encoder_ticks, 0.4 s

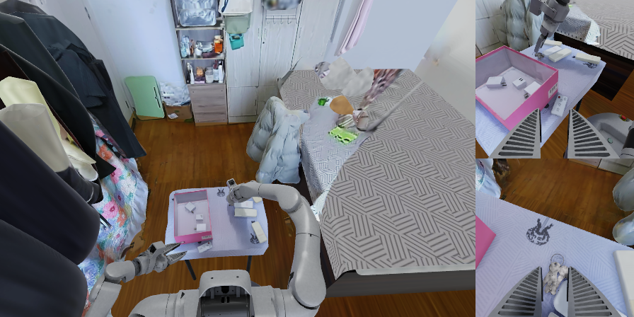R joints 47 -16 -132 -74 133 -22 -25, 673 -24 51, 47 15 -87, 41 -91 7, 40. L joints 112 37 -48 -149 -30 38 -47, 315 229 162, 52 -56 -64, -73 -68 0, 45. Camera -120 -16 1281, 68 -4 -73, -4 -100 1
2587,1870,546,1206,3561,1797,1767,40,3320,2471,1499,353,1701,2483,1515,45

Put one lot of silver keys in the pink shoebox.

2568,1887,545,1243,3554,1791,1785,40,3320,2471,1499,353,1701,2483,1515,46
